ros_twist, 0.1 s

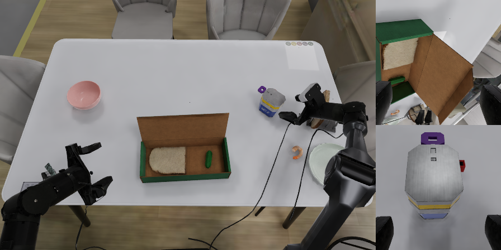R 521 -395 98, 56 52 -64, 70 -71 4, 83. L 252 218 238, 65 -37 -67, 76 25 60, 79. Camera -3 -5 896, 49 -1 -87, -1 -100 1

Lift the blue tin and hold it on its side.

right_twist: {linear: {x: 0.000, y: 0.005, z: 0.001}, angular: {x: -0.03, y: 0.00, z: 0.00}}
right_gripper: {position: 0.083}
left_twist: {linear: {x: 0.000, y: 0.000, z: 0.000}, angular: {x: 0.00, y: 0.00, z: 0.00}}
left_gripper: {position: 0.080}
